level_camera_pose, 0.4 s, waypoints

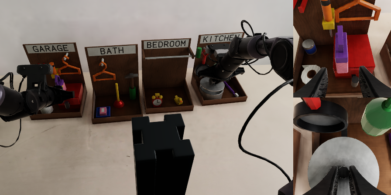R 257 497 676, -8 87 48, 99 2 14, 14. L -302 452 550, -7 52 85, 100 0 8, 39. Camera 579, 0 65 76, 100 0 0
R564624419492587548599502514014 L424613387493552585600500508039

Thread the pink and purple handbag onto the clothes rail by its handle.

R564624419492587548599502514000 L424612388492550586600500509038
